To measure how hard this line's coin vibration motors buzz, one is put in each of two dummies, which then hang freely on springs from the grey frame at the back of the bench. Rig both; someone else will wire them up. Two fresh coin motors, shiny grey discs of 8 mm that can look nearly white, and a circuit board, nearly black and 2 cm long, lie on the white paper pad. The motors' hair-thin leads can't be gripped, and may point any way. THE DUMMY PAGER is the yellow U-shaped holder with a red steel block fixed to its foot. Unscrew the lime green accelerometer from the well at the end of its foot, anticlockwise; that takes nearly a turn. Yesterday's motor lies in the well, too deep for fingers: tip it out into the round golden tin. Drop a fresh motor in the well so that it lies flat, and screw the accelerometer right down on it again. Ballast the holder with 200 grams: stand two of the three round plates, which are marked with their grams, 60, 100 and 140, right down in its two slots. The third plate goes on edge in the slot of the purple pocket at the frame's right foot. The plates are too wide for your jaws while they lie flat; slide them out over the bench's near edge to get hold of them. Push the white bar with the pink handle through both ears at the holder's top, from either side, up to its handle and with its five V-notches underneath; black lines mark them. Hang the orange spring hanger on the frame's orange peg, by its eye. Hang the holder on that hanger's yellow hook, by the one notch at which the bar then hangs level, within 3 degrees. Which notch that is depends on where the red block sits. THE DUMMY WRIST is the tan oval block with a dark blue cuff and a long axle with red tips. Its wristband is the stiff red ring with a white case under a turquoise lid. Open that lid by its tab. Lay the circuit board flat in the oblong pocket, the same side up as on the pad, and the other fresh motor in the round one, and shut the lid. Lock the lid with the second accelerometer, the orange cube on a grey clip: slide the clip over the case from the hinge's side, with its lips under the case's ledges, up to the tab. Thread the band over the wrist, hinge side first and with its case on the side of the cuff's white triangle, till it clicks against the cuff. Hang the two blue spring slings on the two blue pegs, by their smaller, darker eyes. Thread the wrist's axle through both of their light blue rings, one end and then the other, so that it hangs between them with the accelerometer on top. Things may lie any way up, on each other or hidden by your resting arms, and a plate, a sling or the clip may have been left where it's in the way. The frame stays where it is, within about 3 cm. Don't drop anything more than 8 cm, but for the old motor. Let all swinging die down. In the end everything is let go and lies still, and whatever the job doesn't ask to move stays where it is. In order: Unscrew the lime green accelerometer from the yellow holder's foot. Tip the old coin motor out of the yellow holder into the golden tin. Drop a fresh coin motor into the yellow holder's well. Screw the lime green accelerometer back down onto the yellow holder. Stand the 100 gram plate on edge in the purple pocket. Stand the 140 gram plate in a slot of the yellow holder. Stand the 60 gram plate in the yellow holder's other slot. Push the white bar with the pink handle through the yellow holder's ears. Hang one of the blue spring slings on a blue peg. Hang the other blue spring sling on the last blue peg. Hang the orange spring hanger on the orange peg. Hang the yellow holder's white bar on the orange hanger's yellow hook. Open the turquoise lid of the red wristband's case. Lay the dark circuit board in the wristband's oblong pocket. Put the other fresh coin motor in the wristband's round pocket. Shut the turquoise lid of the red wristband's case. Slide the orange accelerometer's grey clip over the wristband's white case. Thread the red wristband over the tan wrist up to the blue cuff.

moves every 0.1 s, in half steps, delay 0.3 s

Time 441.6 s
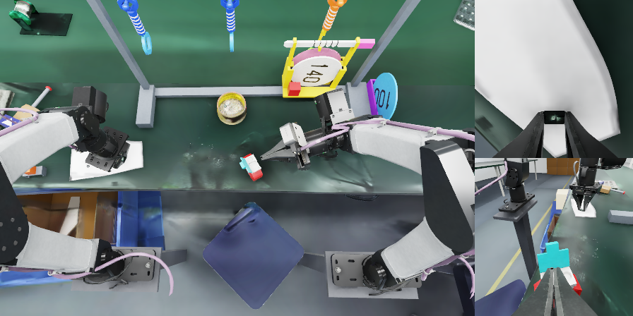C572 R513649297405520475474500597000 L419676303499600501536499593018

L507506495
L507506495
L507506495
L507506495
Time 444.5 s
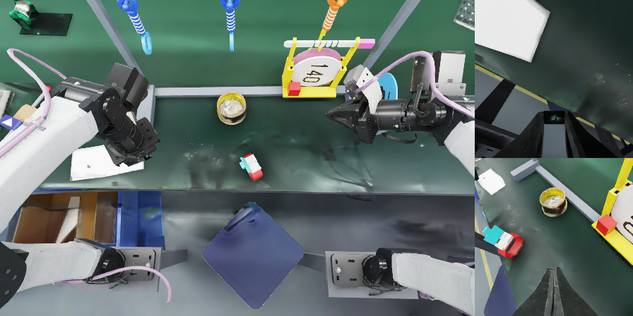C572 R550631317428562531553520582000 L448651298503600496586500550018

R535492515488524486500 L628458506509572502500
R528492514491518489500 L629460510510572501500
R518496513495512493500 L624466510510574501500
R510496512497506494500 L619470512510576501500
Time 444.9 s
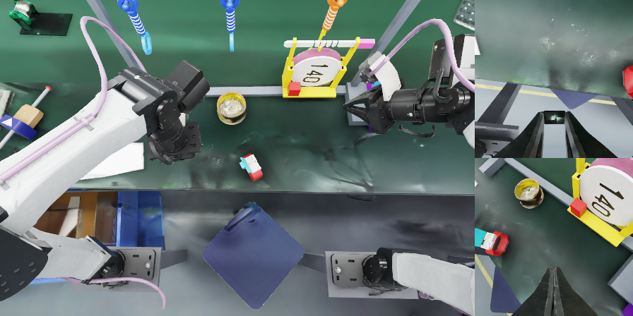C572 R558628320441572537568520570000 L472645296501600495599499511018

R508498512 L609480511510580501500
R505496513 L602486512508584500500
R503496514 L584496512510590498500
R503496514 L570504512510594498500
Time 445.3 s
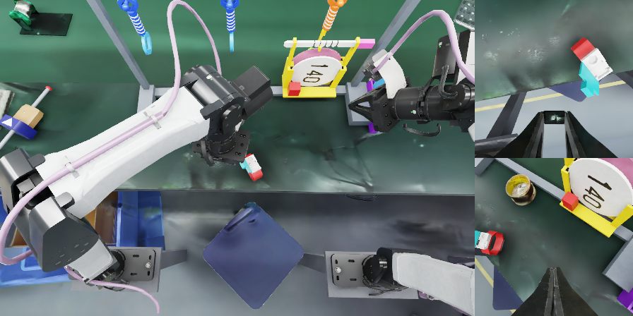C572 R560628320445575537573520566000 L495643295500600495596499473018

R502496513 L540512512510592498500
R502498507 L522516517511588497500
R502500504 L508514524513566495500
L505516527514546494500
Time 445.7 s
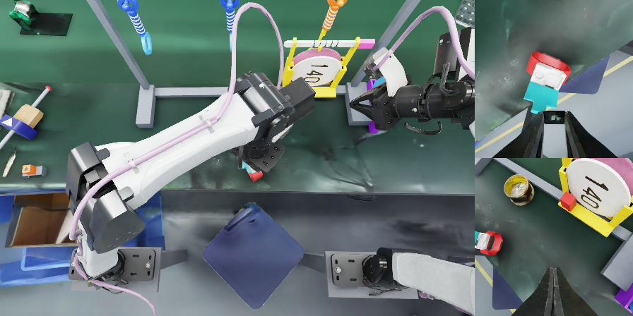C572 R560627321446575538573520565000 L510647293498600494576498435018

L508512529514528494500
L513506531514516491500
L514502532515510489500
L513506531515506492500
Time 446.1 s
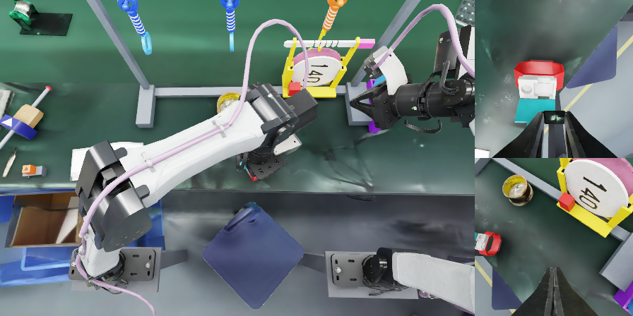C572 R561627322446575538573520565000 L510653291495600493553497415018

L511500532515504492500
L513494533515502492500
L513488531515502492500
L511486529514502494500
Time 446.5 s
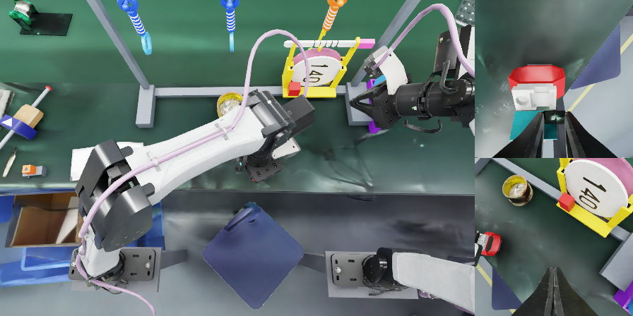C572 R561627322446575538573520565000 L510657291495600493549497413018

L510484528514502494500
L510482528513502495500
L508482527513502495500
L508482527513502495500
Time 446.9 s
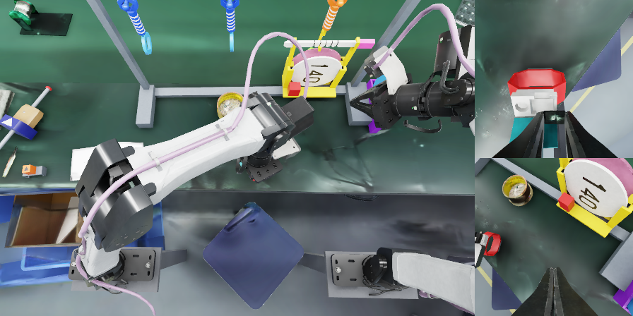C572 R561627322446575538573520565000 L510658292496600494549497413018

L508482527511502494500
L507482522510502495500
L506484517507500495500
L505488510506500497500
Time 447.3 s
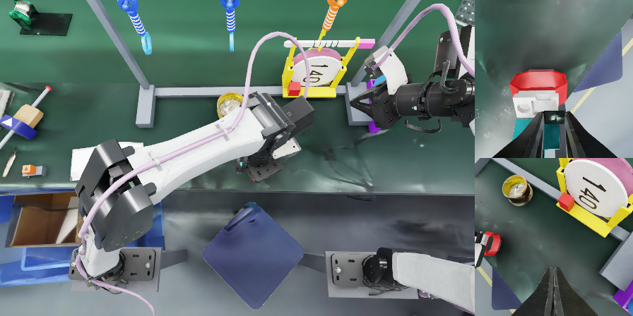C572 R561627322446575538573520565000 L511658293496600496548498412018

L502492504
L500494500
L500494500
L500494500
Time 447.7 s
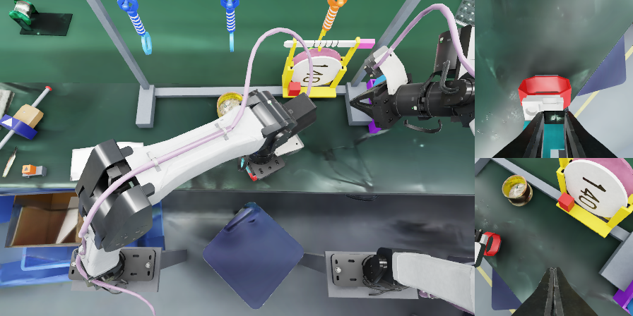C572 R561627322446575538573520565000 L512657295498600499547500412018

L500494500
L501494499
L499494499
L499494499
L500494500
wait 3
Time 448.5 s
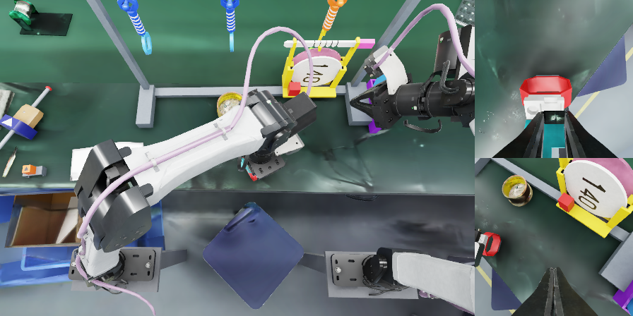C572 R561627322446575538573520565000 L512656295499600500547501412018

L497506500
L496512502
L495516506
L492522506497500500500
L492522506
L492524503
L494522500
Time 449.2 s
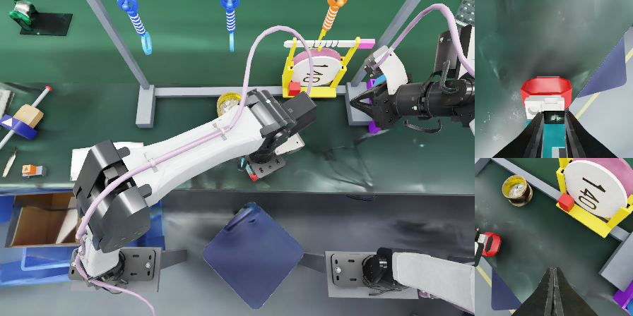C572 R561627322446575538573520565000 L512656295499600500547501412018

L496524499
L496524499
L496522499
L494522497
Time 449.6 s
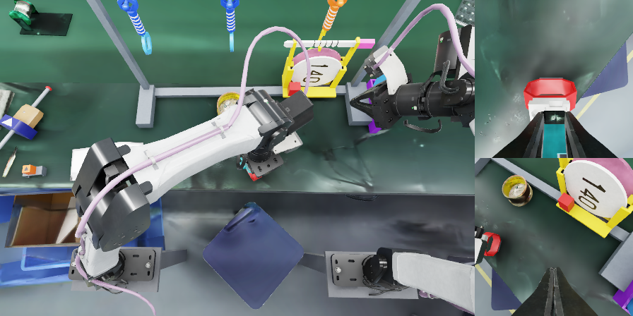C572 R561627322446575538573520565000 L512658296499600501548501412018

L494520497
L494518497
L494518497
L494516497
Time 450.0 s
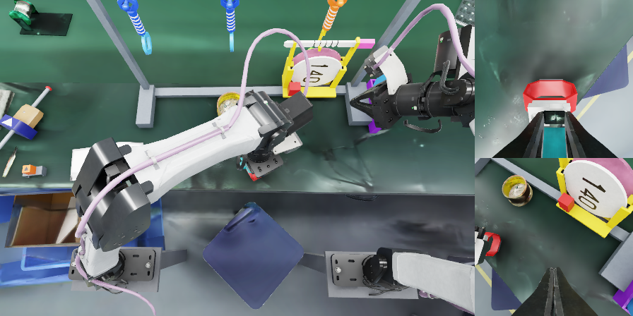C572 R561627322446575538573520565000 L512659296500600501548501412018

L497514497
L499512499
L499510499
L499508499
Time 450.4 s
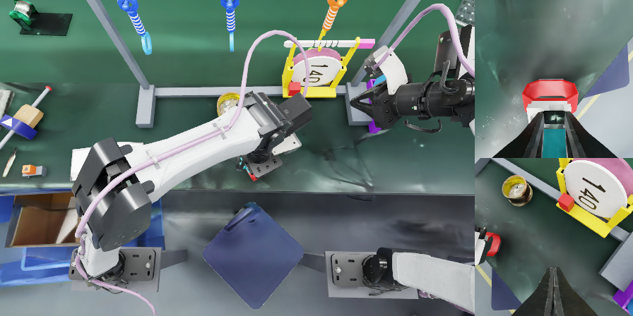C572 R561627322446575538573520565000 L511659296499600500547501412018

L499508499
L500508497
L500506497
L499504499
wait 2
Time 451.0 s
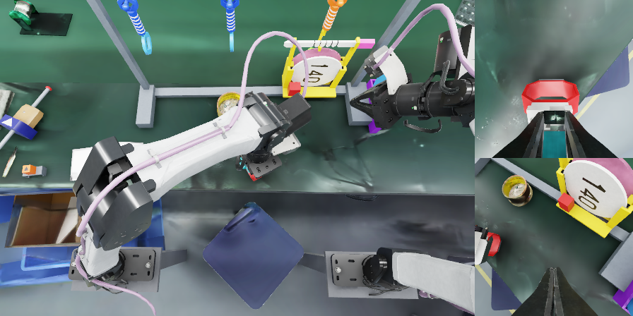C572 R561627322446575538573520565000 L511660296499600500547500412018

L500500497
L498500496
L498498493
L498498493
L498498493
L498498493
L498498493
L497498494
L496498496
L496498496
L496498496
L496498496
L496498496
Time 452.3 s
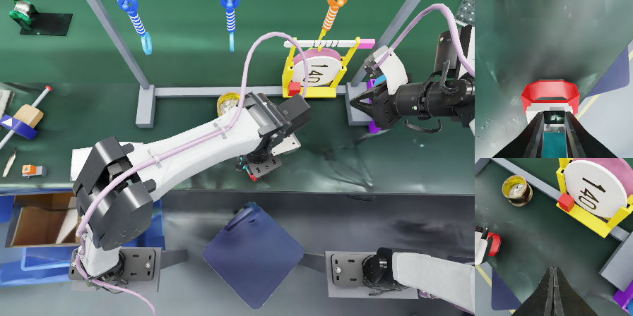C572 R561627322446575538573520565000 L511660296499600500547500412018

L497498497
L497498497
L497498497
L497498497
L496498499
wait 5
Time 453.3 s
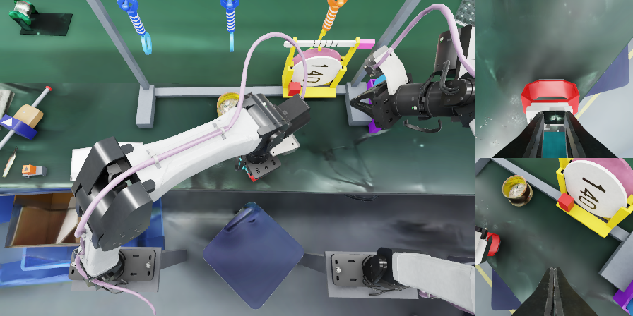C572 R561627322446575538573520565000 L511660296499600499547500412018

hold
L503498500
L501496499
L501496499
L500494497
L501494499
L501494499
L503494500
L504496501
L504496501
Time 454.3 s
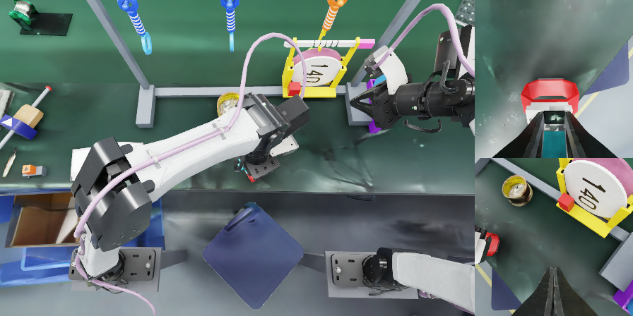C572 R561627322446575538573520565000 L510660295498600499548500412018

L504494501
L504496501
L504496501
L504496501
L504496501
L504496501
L504496501
L504496501
L504496504
L504496504
L503496503
L503496503
L503496503
L501496501
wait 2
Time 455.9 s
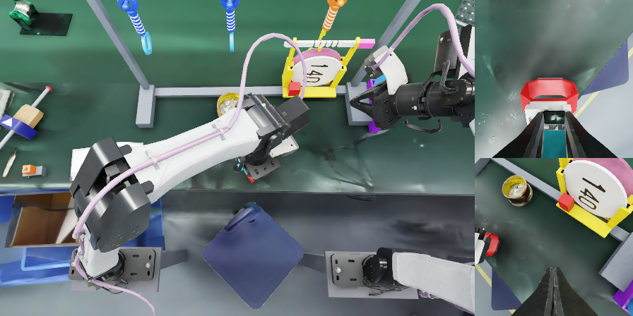C572 R561627322446575538573520565000 L510660295498600499548500412018

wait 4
L500500500500500500514
L500500500500500500505
hold
L499500499500500500495
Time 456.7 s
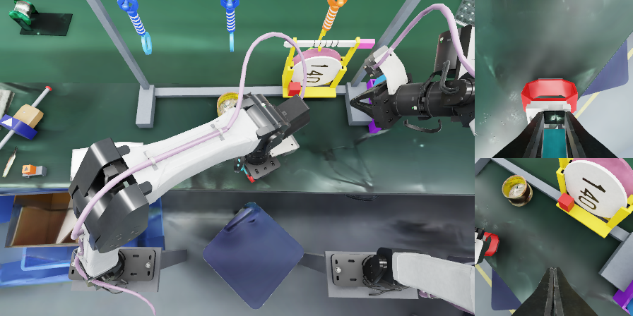C572 R561627322446575538573520565000 L510660295499600499548500412020

hold
hold
hold
hold
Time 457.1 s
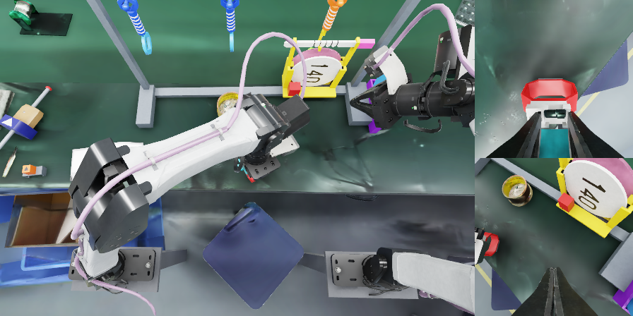C572 R561627322446575538573520565000 L510660295499600499548500412023

hold
L500492500
L499484499
L499474499
L498464496
L500462497
L498462496
L496470496
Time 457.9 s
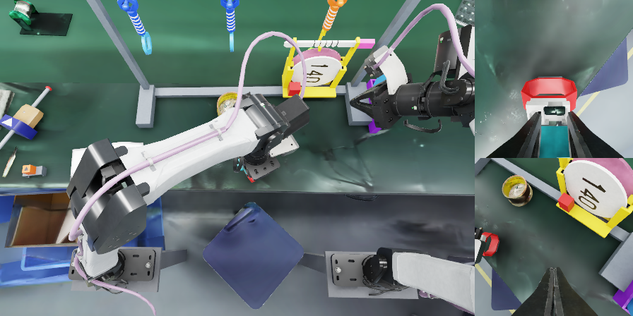C572 R561627322446575538573520565000 L510658295499600499548500412023

L496478496
L496484499
L499488499
L499490499
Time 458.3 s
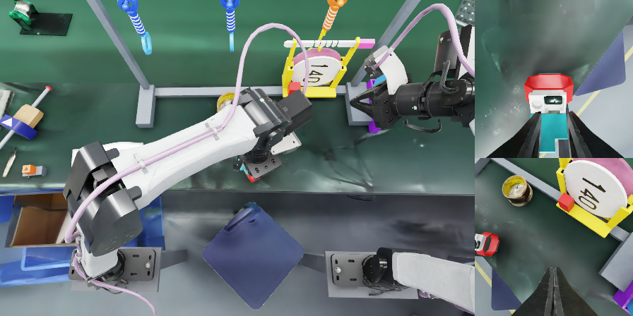C572 R561627322446575538573520565000 L510654294499600500548500412023

L500490500
L500490500
L500492500
hold
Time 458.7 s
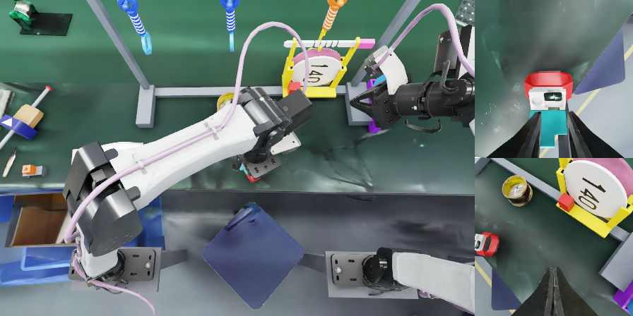C572 R561627322446575538573520565000 L510653294499600499548500412023

hold
hold
hold
hold
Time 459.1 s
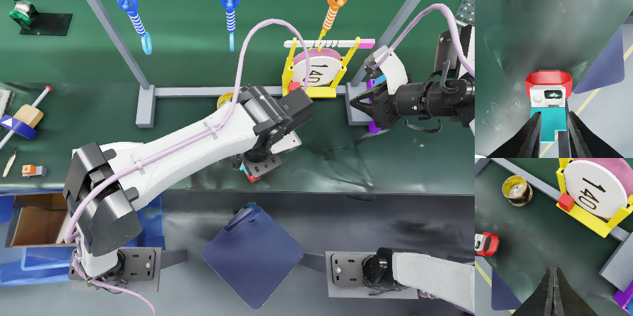C572 R561627322446575538573520565000 L510652294499600499548500412023

L507506504501502499476
L513512507501502499476
L520520510501502501492
L526526513
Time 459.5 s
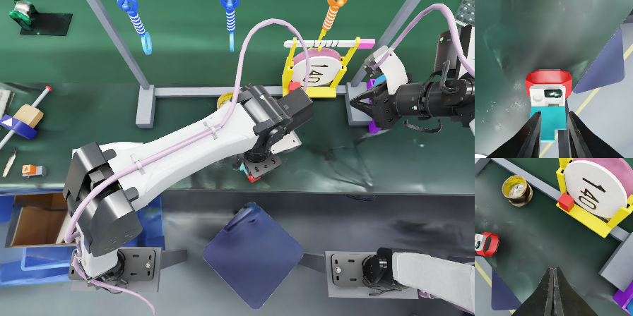C572 R561627322446575538573520565000 L510652294499600499548500412016

L522534512
L512544508497500506500
L507546507497500506500
L507540507
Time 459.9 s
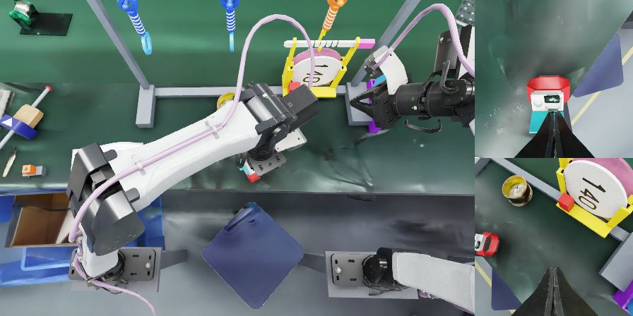C572 R561627322446575538573520565000 L513651295501600501547500412000

L507540507
L507542507
L506544505
L504548504
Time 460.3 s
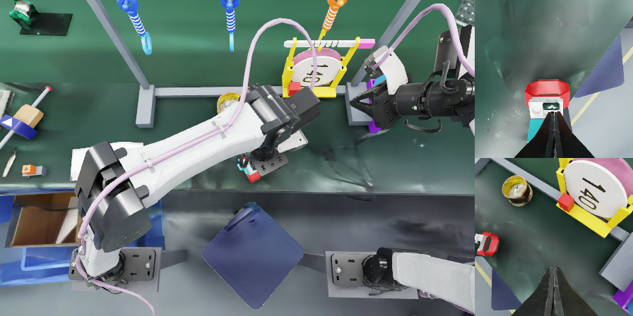C572 R561627322446575538573520565000 L514653295500600500547500412000

L501550501497500506500
L499550501496500507500
L497548500496500507500
L497546500496500507500
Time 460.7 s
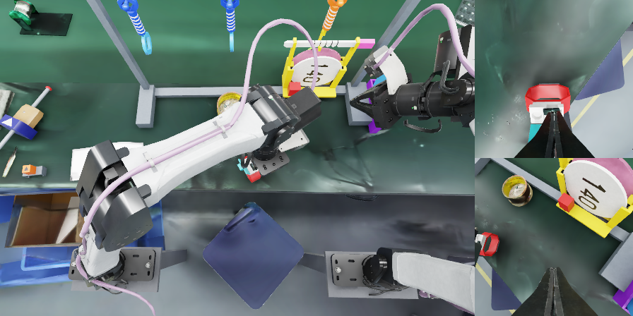C572 R561627322446575538573520565000 L515654296502600501547500412000

L496542499497500506500
L496540499496500507500
L496540499496500507500
L497536500497500506500
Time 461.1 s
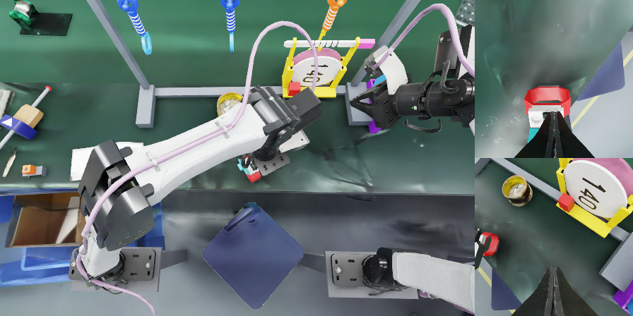C572 R561627322446575538573520565000 L515655296502600501547500412000

L497532500
L497522500
L499510501
hold
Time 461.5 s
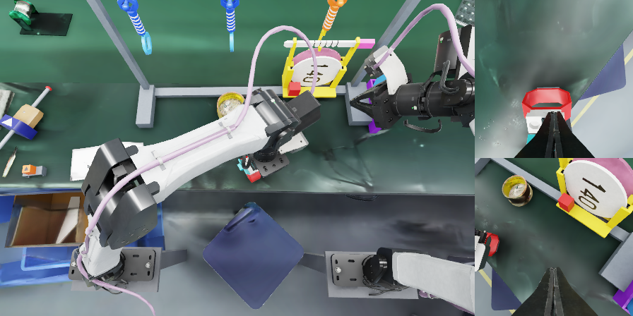C572 R561627322446575538573520565000 L515658296500600500547500412000

hold
hold
hold
hold
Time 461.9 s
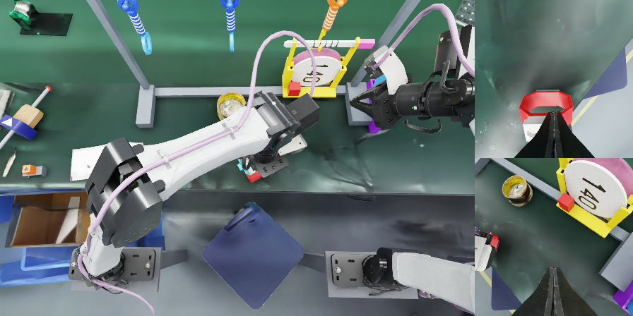C572 R561627322446575538573520565000 L515660296499600500547500412000

L497498500
L494500500
L493500502
L492500503
L496494504
L499492504
L500490506
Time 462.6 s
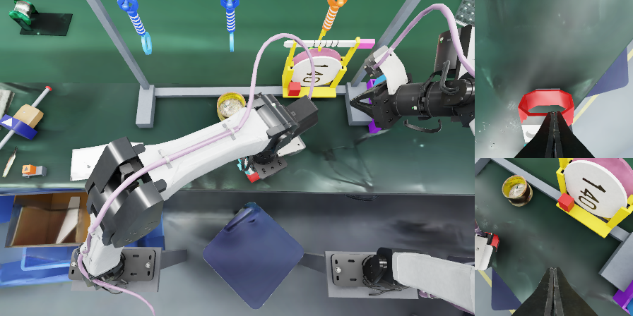C572 R561627322446575538573520565000 L514661296498600499547500412000

L500488506
L500488506
L500490503
L501490501
L501490501
L501490501
L501490501
L501490501
L501492501
L500496500
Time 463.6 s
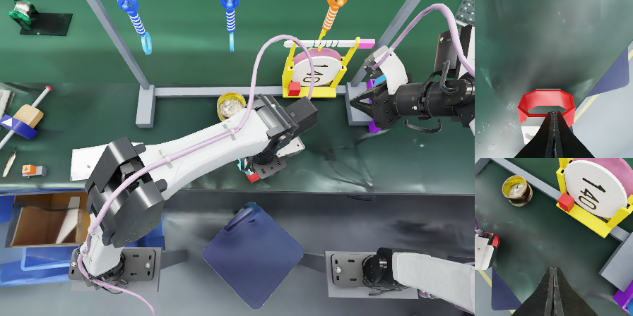C572 R561627322446575538573520565000 L513662296498600499547501412000

hold
hold
hold
L499500501
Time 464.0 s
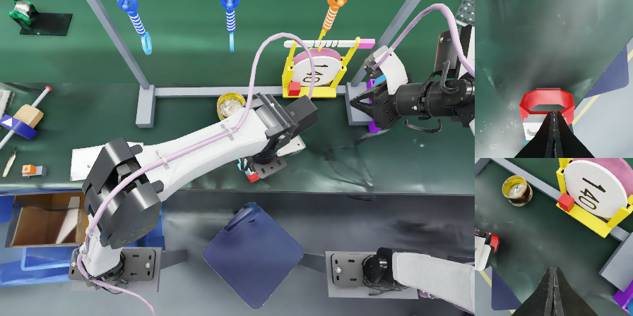C572 R561627322446575538573520565000 L514661296499600500546501411000

hold
L497500503
L496498502
L496498502
hold
L496500499
L496500499
L494500497
L494500497
L494500497
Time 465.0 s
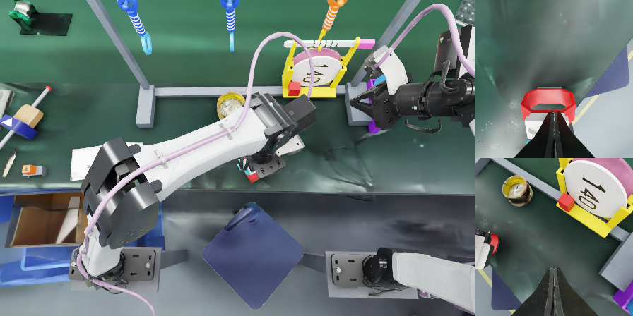C572 R561627322446575538573520565000 L513660296498600500546501411000

L494500497
hold
hold
hold
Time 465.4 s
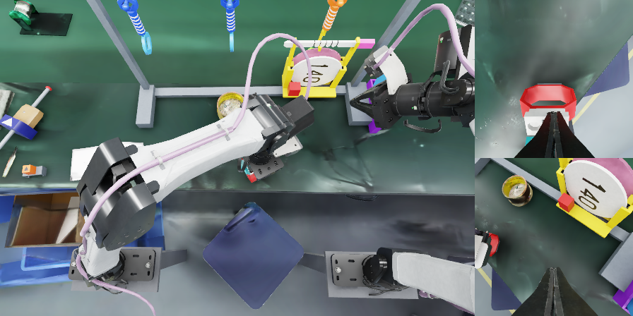C572 R561627322446575538573520565000 L512660295498600500546501411000

hold
L501490501
L500480500
L500464500
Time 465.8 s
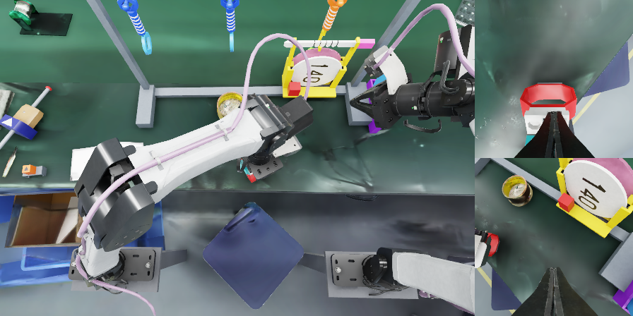C572 R561627322446575538573520565000 L512660295498600500546501411000

L500450500
L496436513500492500520
L488430522499482501520
L458432540497462503514
L427442550495446506500
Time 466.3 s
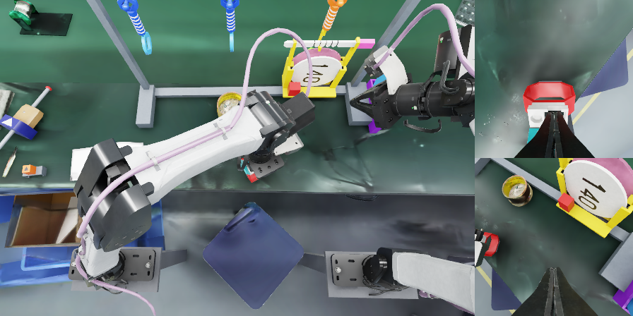C572 R561627322446575538573520565000 L512656296499600500547501411002

L392464547492438506500
L374472542493436505500
L363482529494438503500
L358494522496442502500
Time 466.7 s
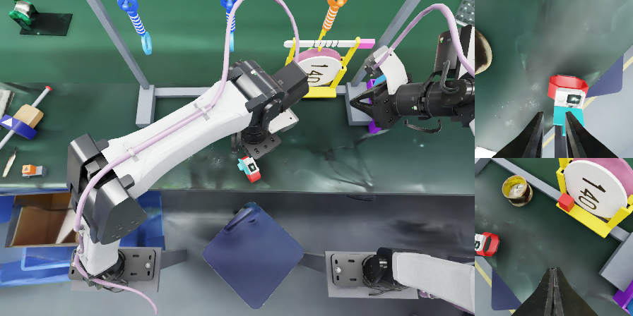C572 R561627322446575538573520565000 L507646304501600502561501421019

L356510518497444503500
L358520519500446500500
L362526517501450499500
L365528514501454499500
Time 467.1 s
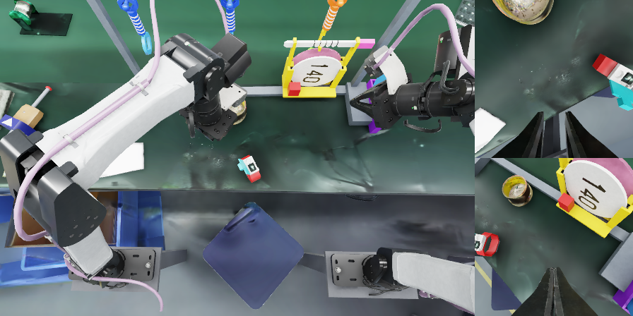C572 R561627322446575538573520565000 L482643310499600499583501445019

L367530512504456498500
L367534509504458498500
L366538502503460500500
L367538500503460500500
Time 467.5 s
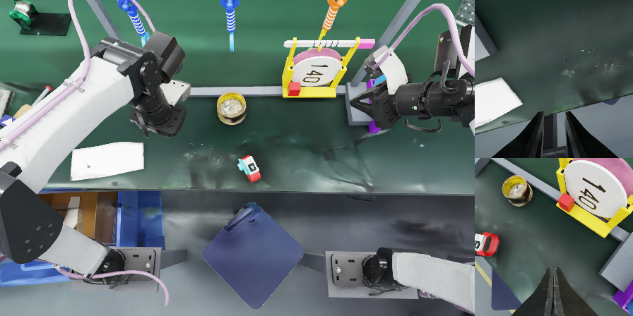C572 R561627322446575538573520565000 L456647311498600498596501470019

L367542495503462500500
L365544488503460500500
L366546480503460500500
L369548475504458501500
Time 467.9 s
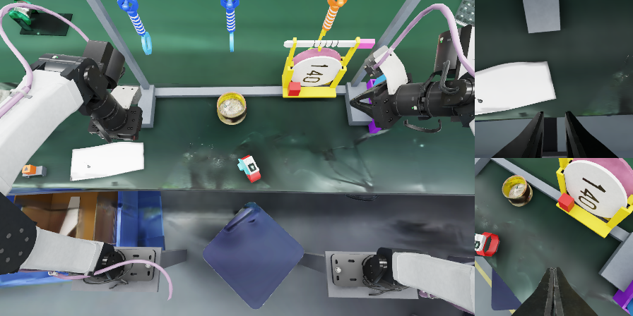C572 R561627322446575538573520565000 L432652310499600497600501497019

L381550467504456501500
L389550461504454501500
L425546472504466501500
L456542486504480501500
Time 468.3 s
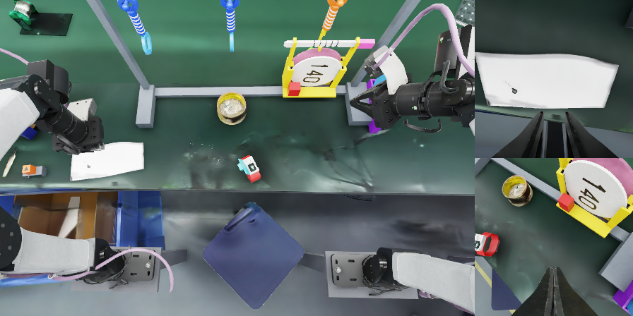C572 R561627322446575538573520565000 L408660304500600497597501524019

L482538502504492501500
L495538509
L499534510
L500532506
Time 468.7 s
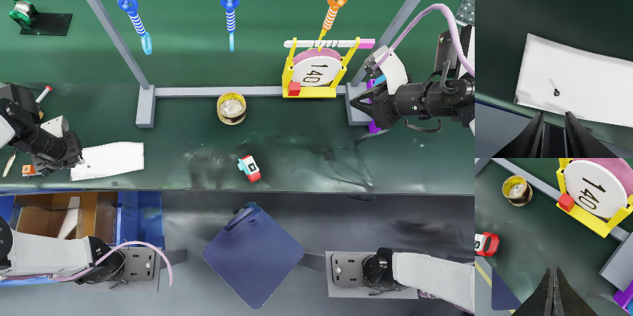C572 R561627322446575538573520565000 L396666298500600498590501543019

L502526504
L503522500494500497500
L504520498494500497500
L506518497493500496500
